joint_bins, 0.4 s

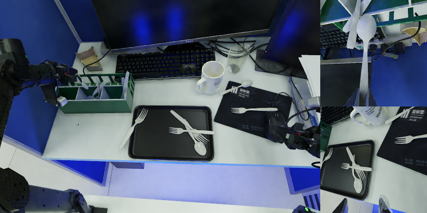R joints -16 43 45 -54 -42 2, 223 -245 212, 59 52 -62, 15 -82 -55, 30. L joints 21 84 77 -43 31 -153, 401 358 230, 67 -29 -69, 32 94 -8, 8. Camera -2 3 723, 49 11 -87, 7 -99 -9

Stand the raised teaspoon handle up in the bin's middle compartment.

83 116 120 111 110 84 84 127 130 97 161 128 127 4
